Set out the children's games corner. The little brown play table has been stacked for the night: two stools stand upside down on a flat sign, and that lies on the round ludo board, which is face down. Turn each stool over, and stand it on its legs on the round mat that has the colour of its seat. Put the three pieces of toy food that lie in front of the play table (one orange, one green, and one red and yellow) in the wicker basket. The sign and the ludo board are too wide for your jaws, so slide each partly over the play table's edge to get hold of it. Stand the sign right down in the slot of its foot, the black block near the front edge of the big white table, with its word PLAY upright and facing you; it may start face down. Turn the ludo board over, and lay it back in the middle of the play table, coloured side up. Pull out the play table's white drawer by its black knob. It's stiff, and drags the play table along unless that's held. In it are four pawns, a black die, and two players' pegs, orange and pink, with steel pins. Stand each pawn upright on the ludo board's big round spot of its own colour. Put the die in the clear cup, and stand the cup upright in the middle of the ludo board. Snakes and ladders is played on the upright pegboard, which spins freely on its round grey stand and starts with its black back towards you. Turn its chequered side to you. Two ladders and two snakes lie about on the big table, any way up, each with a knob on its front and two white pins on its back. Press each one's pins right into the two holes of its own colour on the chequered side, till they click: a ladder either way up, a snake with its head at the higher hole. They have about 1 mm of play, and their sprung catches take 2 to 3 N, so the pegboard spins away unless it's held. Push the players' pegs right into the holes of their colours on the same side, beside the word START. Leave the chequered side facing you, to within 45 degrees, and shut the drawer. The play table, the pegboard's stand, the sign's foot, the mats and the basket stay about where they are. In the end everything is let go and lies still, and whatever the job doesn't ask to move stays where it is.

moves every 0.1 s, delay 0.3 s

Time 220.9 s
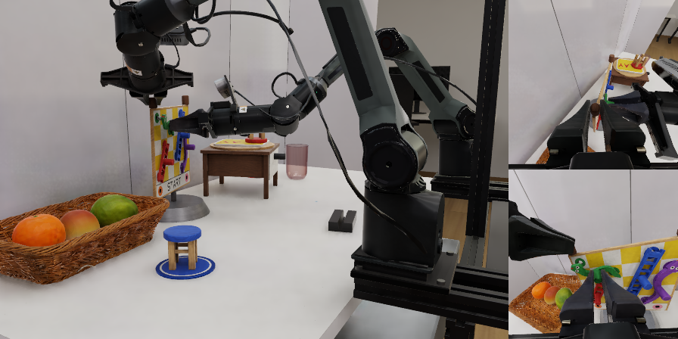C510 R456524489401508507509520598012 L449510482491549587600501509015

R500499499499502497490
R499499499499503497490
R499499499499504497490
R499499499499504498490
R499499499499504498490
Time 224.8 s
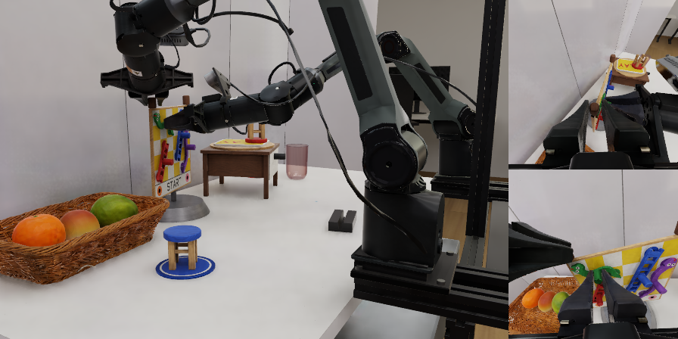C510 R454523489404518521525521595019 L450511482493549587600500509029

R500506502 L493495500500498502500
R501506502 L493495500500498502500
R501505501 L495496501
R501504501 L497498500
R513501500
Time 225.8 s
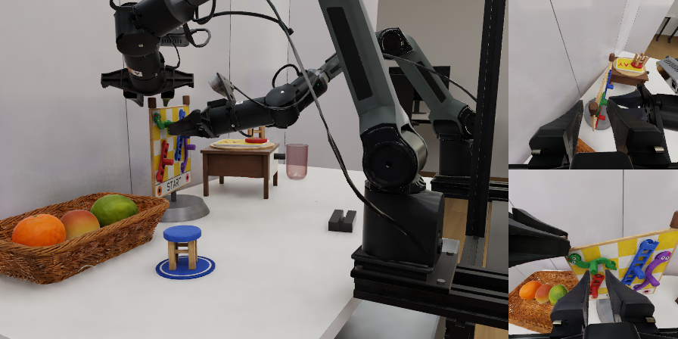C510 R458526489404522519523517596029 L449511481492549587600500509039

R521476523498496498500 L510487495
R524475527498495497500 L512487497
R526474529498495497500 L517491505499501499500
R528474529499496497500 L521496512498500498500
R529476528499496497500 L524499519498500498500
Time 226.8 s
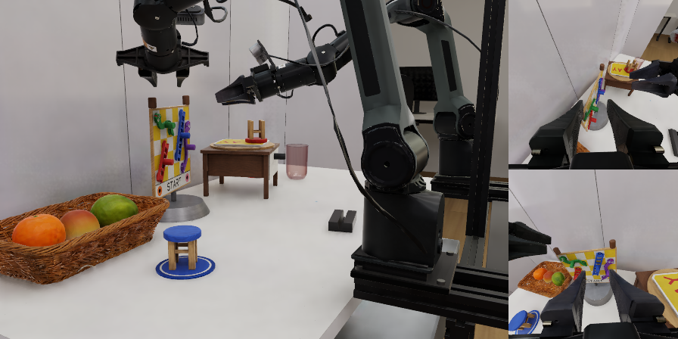C510 R480511507405531508514516598039 L457502483491550586600501510045

R525486518499498499500 L520506523
R529487519499498498500 L521507525498499499500
R535487521500498497500 L524509530497499499500
R526488517 L520508524
R527489516500499498500 L518509524
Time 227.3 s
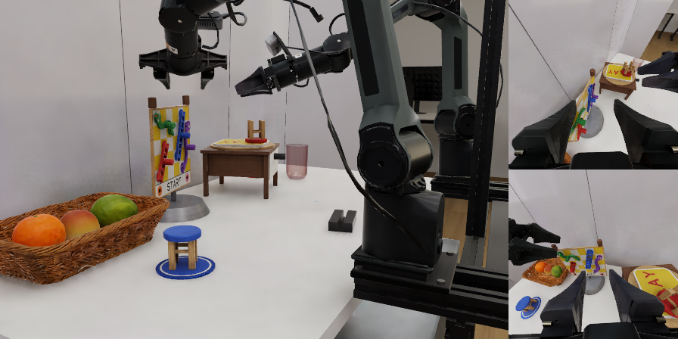C510 R490507514406535505511515598039 L464503492491553585599501511062

R531491518501499497500 L518511527498499499500
R537491520501499497500 L521513532497498499500
R528492515 L517512525497499499500
R529493514501500499500 L517512525
R533494515501501498500 L518513527498499499500
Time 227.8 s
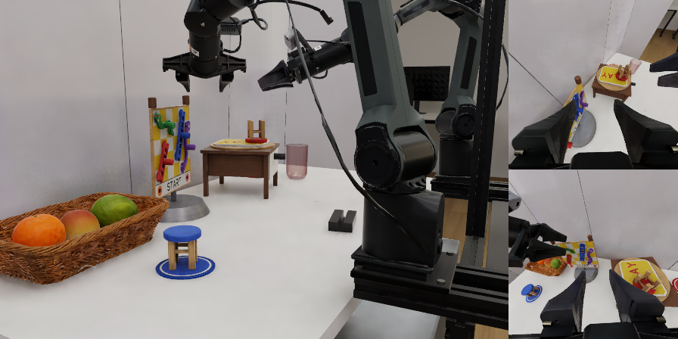C510 R504504523409540503510515598039 L473505504490555583599501511062

R539494517501501497500 L521513532498498499500
R529494512 L517512525
R529496511501501498500 L517512525498499500500
R534497512501502498500 L518513527497499500500
R540498514501502498500 L521514532497499500500
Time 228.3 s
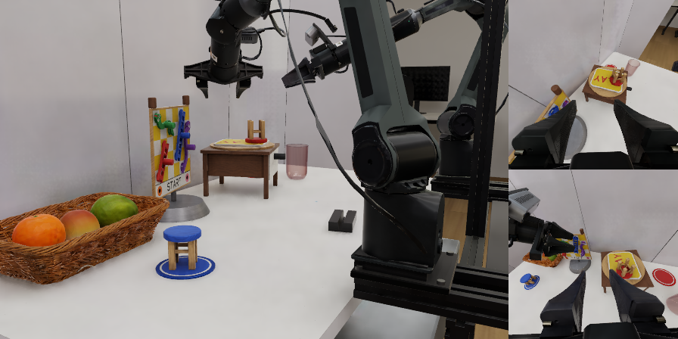C510 R516503529410544504510512599039 L481508514490557581599500513062

R530498510 L517512525
R530499509501502498500 L517513525
R534500510501503498500 L518514527498499500500
R538501511502505497500 L520515530
R530502508502503498500 L517514524
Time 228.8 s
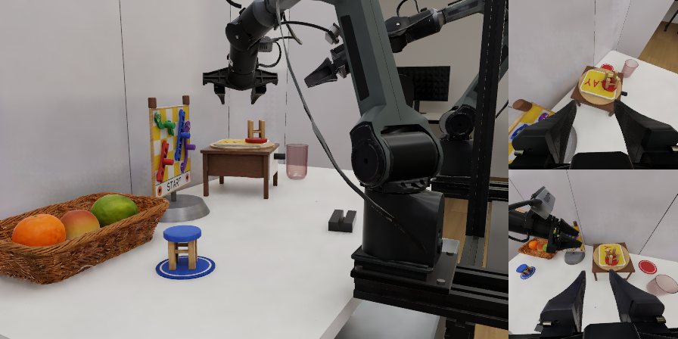C510 R530503535412548507512508599039 L489512525489560579599500513062

R526502507501504498500 L514514520498499500500
R523502506501504498500 L511512518
R521501505501504499500 L510511516
R518501505501503499500 L510511514
R515500504 L509510512
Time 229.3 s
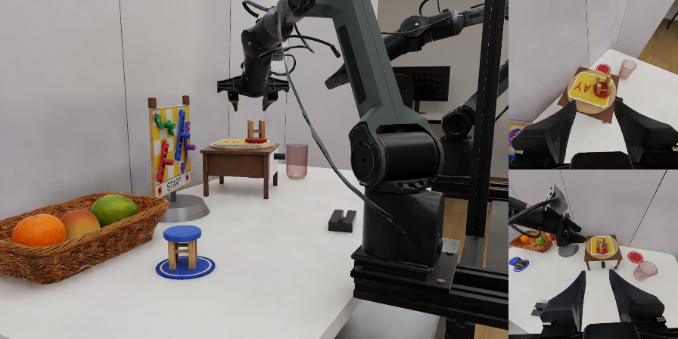C510 R544504539415552512517503599039 L496517535488562578599500514062

R512499502500502500500 L507508510
R509498500 L507507509499500500500
R508498500499502501500 L506507508
R508499501 L507508508
R508499501500502501500 L507509507
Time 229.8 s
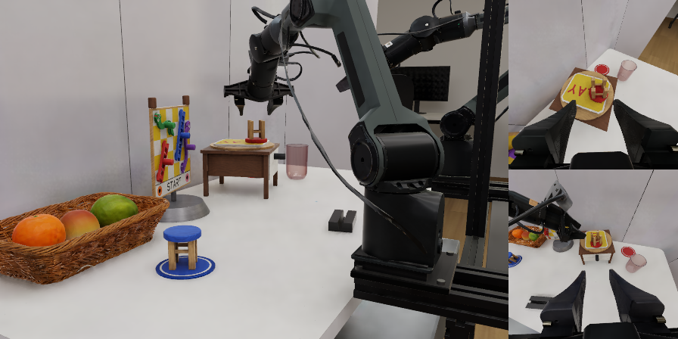C510 R551506541418554517520500598039 L499520540488562577599500515062

R506498500 L506508505
R503497499 L505507503
R501496500 L504506501
R500496499 L503506501
R500496499 L503506501
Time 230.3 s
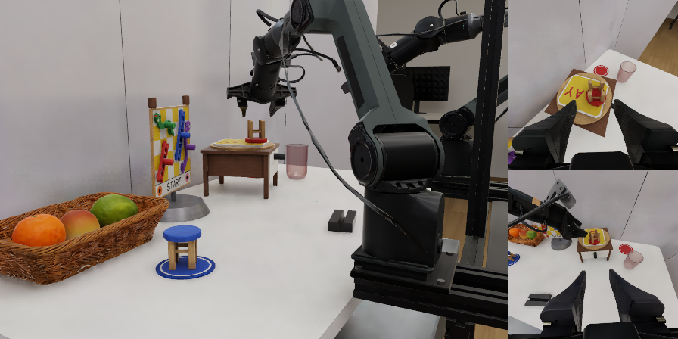C510 R554507542418555518521499598039 L501520542487562578599500516062

R500496499 L503506501
R499497499 L503505501
R499498499 L502503500
R499498499
hold
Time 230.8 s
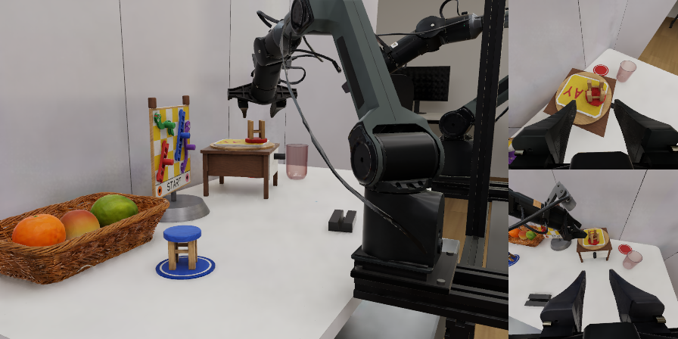C510 R554506542418554519522499598039 L501521542488562577599501515062

hold
hold
hold
hold
hold
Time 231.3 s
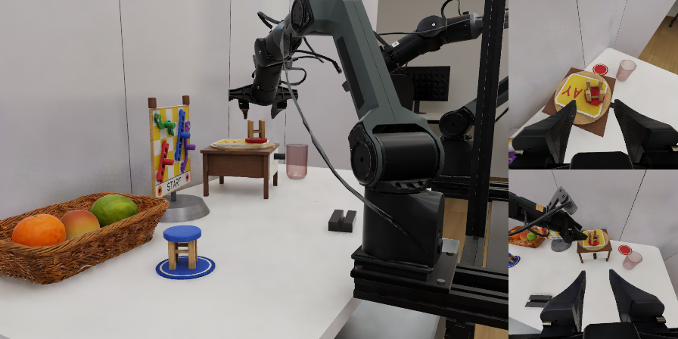C510 R554506542418553519523500597039 L502522542488563577599501515062

hold
L499507509
L498515517500499500500
L497519521
L498519521
L498514518
L498509516
L499504510
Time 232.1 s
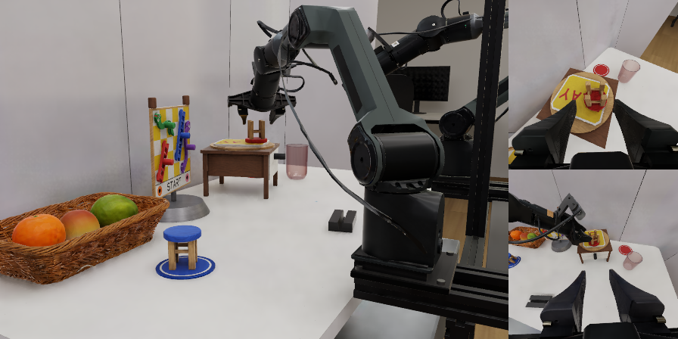C510 R554505542417553519523500597039 L501527547487563577599501516062

L500501505
hold
L501498501
L501498501500500500495
L501499500500500500495
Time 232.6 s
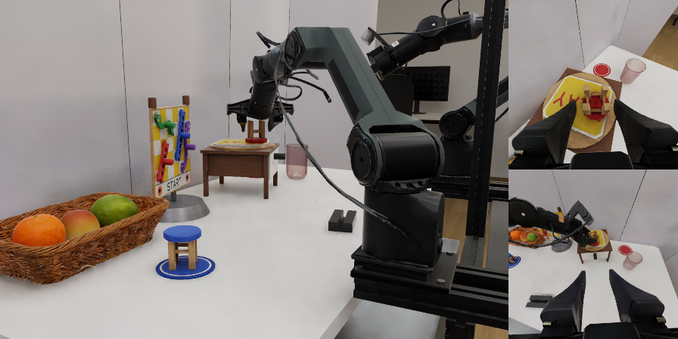C510 R554505542417553519523500597039 L500531552487563576599501516062

L500500500500500500490
L500501500500500500490
L500500500500500500490
L500500500500500500490
L500500500500500500490
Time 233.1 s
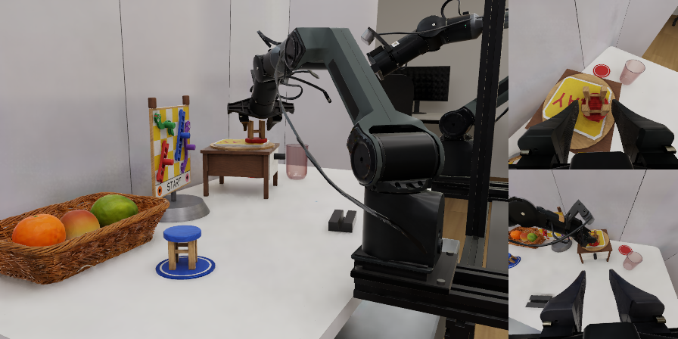C510 R554505542417553519523500597039 L500530552487563577599501516052

L500500500500500500490
L500500500500500500490
L500500500500500500495
L500500500500500500495
L500490499500500500495
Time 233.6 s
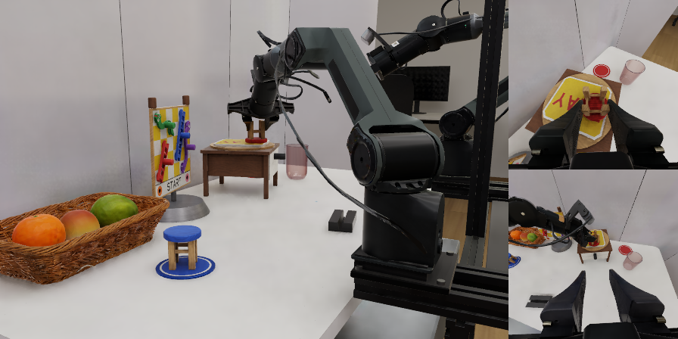C510 R554505542417553519523500597039 L500530552487563577599501516039

L500480499500500500505
L500472499
L500467499
L500476499
L500488499
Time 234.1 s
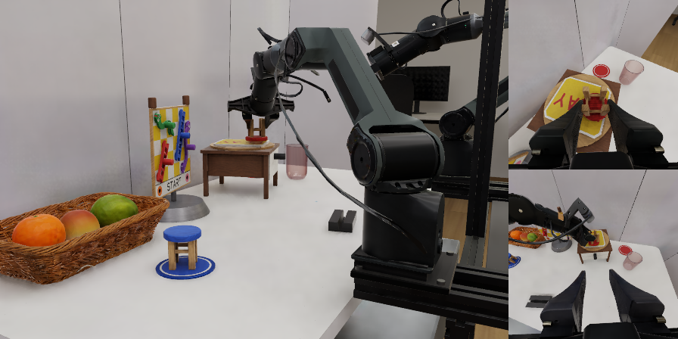C510 R554505542417553519523500597039 L500529552487564576599501516039

L500497499
hold
hold
hold
R494498501492503500500 L498494498502497492500
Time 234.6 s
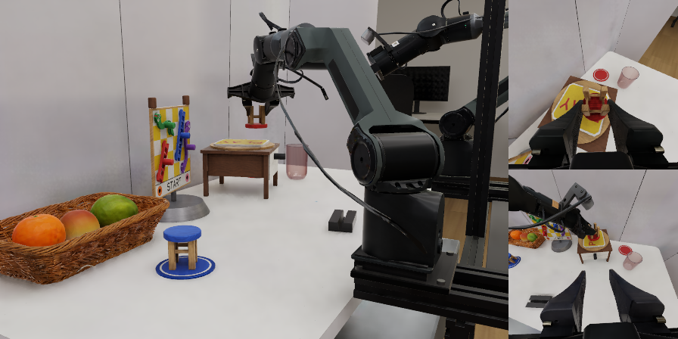C510 R554505542417553519523500597039 L500521552487563576599501516039

R489496502484506500500 L498490496504494485500
R484496502478508500500 L497485494505492479500
R483498500474508499500 L495481492506491477500
R483499500473508499500 L493478491507490476500
R483499500473508499500 L493477490507490476500
R483499500473508499540 L494477491507490476500
R483499500473508499540 L494477492507490476500
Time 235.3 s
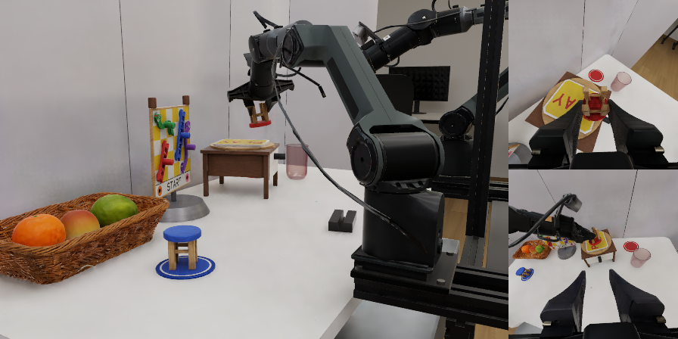C510 R549502543418555515530521593039 L501519551494563578595480523039

R483498500473508499532 L494476492507490476500
R482498499473508499512 L494476492508490476500
R482498499473508499500 L494476492508490476500
R483498499473508499500 L493476493508490476500
R483498500473508499500 L492476493508490477500
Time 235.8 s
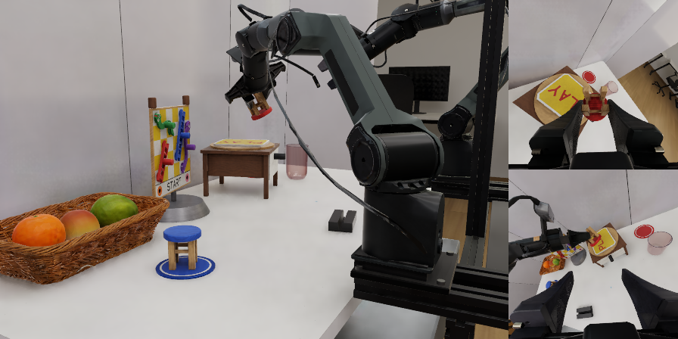C510 R541499544418558505540551576083 L500513548502558581580450534039

R483497499473507500500 L492476492508489477500
R483496499473507500500 L492475492507489477500
R483496499473507500500 L492475492507489476500
R483496499473508500500 L492475492508489476500
R483496500473508500500 L491476492508489477500
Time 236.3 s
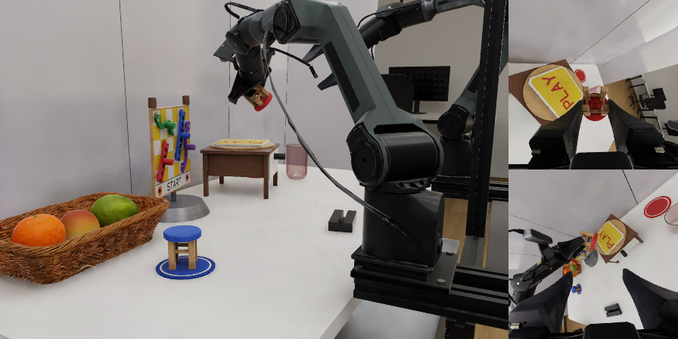C510 R534497545418557495548573549085 L499507545508551586555426539039

R482496500473507500500 L491476492508489477500
R482496500473507500500 L491476492508489477500
R483496499473507500500 L491476491508490477500
R483495499473507500500 L491476491507490477500
R483494500473507500500 L491476491507489477500
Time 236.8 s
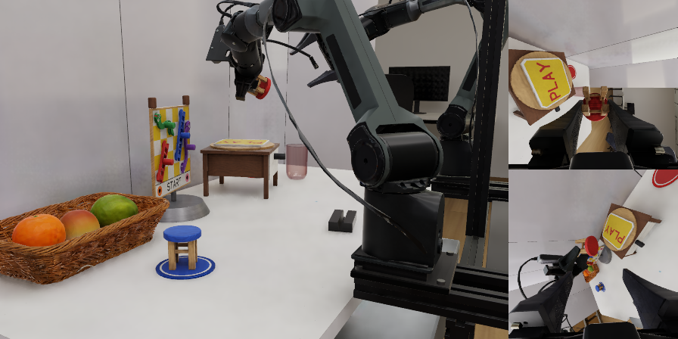C510 R526495546416553486551585515085 L498501543511542590522411539039

R483494500473507500500 L491476491507489477500
R483494500473507500500 L493481493506492484500
R482495500473507500500 L493486495504495491500
R488497498481504500500 L494490496503497497500
R489497498482504500500 L494492496
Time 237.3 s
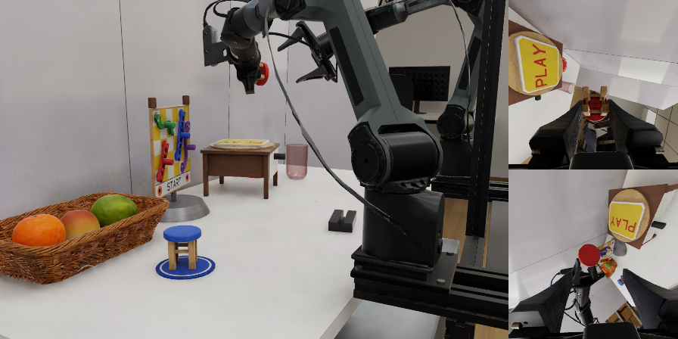C510 R519492547413546480549585480085 L496495540509532594488406533039

R490497498483503500500 L495492496
R489497498483503500500 L495492497
R493498497487501500500 L495493497
R493499496488501500500 L497496498
R493498496488501500500
